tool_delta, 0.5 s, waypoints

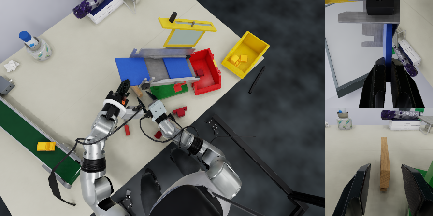R -73 738 247, -62 2 78, 78 0 62, 37. L -115 598 247, 30 30 90, -45 88 -15, 6. Camera 823, 0 96 26, 100 0 0

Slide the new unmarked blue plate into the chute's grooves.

R500501500500500500501 L514504510499500500494
